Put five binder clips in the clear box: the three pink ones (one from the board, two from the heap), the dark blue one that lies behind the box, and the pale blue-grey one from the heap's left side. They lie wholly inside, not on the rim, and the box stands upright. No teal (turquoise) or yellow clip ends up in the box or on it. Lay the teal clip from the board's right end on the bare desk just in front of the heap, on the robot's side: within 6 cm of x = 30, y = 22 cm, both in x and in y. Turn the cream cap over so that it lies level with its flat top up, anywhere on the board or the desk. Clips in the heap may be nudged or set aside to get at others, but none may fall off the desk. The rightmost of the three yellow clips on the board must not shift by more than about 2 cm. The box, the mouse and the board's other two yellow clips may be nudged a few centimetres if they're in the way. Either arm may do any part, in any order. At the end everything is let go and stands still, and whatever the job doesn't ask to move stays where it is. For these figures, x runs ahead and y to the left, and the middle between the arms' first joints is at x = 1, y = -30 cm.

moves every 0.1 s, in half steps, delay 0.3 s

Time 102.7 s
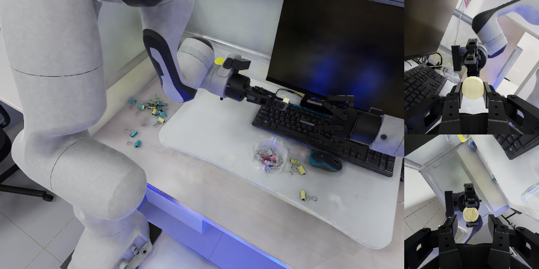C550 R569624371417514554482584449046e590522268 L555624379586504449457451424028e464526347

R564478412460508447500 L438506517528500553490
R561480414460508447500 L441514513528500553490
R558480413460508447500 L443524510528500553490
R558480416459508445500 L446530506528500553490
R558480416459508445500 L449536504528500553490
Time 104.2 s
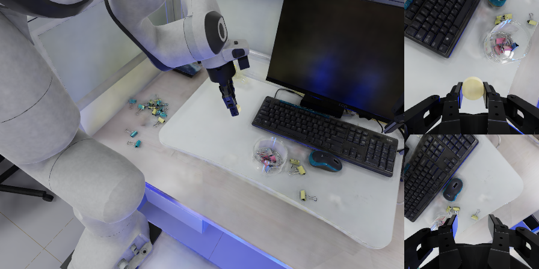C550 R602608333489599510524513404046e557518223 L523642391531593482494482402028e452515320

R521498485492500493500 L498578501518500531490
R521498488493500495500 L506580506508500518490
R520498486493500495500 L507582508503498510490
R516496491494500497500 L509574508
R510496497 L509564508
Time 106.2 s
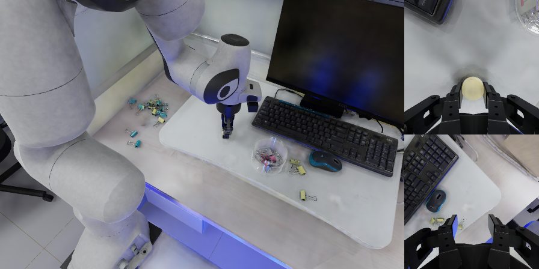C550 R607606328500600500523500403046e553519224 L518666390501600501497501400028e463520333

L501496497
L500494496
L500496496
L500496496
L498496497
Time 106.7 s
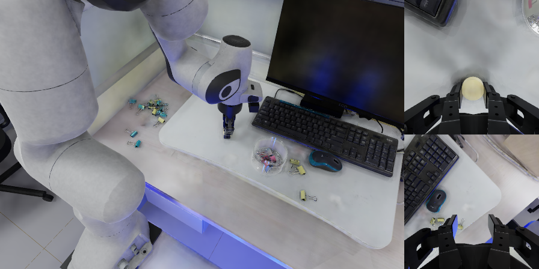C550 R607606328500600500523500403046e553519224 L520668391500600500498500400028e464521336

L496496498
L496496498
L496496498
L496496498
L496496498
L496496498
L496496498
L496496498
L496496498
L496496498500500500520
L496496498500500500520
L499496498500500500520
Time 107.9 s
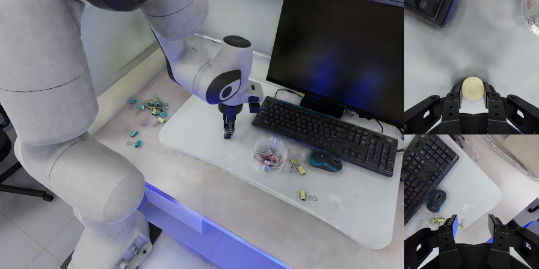C550 R607606328500600500523500403046e553519224 L520668391500600500498500400028e464521335

L499496498500500500514
L500474500
L500450500
L495404499498508501537
L492364498497518499537
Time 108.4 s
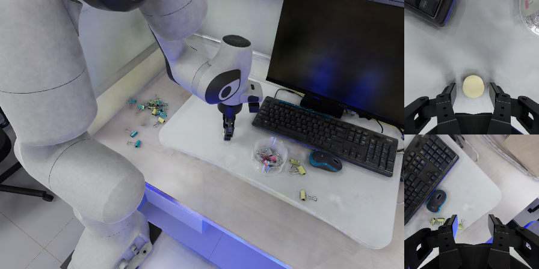C550 R607606328500600500523500403046e553519224 L519667391500600501498501400048e464520335

L486332496499530498537
L479316496498540497526
L471318494498544497514
L465326495497544495500
L472360495497538495500
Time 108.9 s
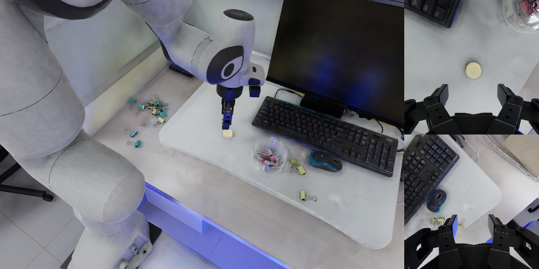C550 R607606328500600500523500403046e553519224 L517648391498600501489501401076e455516321

L481392495497532495500
L497440495495522496500
L508476498494514497500
L513498499494510497500
L515506503494508497500
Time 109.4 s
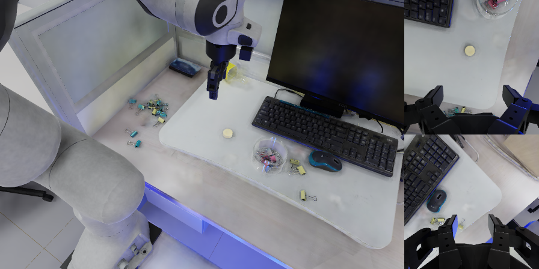C550 R607606328500600500523500403046e553519224 L509619391499600503468502405085e441515301

L515506503494508497500
L515506503494508497500
L514506504494506497500
L512506505495504499500
L508504507
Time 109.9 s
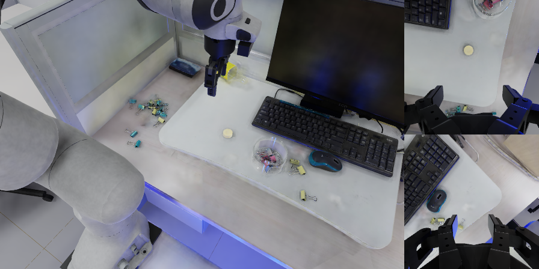C550 R607606328500600500523500403046e553519224 L509616390500600503465503406085e439516299

L508502507
L505500504
hold
hold
hold
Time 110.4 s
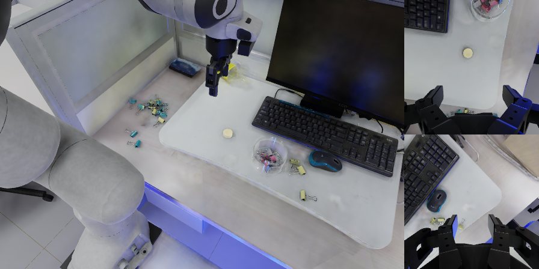C550 R607606328500600500523500403046e553519224 L510617391501600500463501407085e440515301

hold
hold
hold
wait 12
L499504498
L499504498
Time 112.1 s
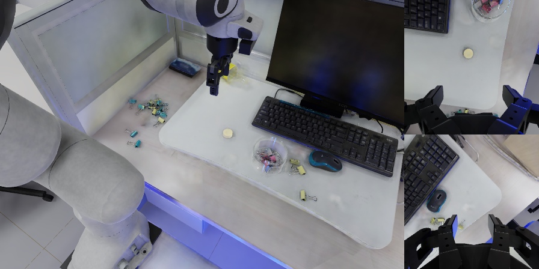C550 R607606328500600500523500403046e553519224 L511617391501600500463500407085e441515301

hold
hold
hold
hold
hold
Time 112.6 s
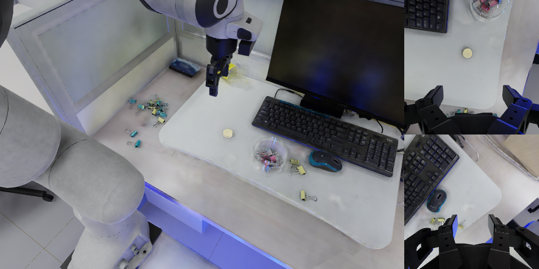C550 R607606328500600500523500403046e553519224 L510617390500600500463500407085e440515301

done
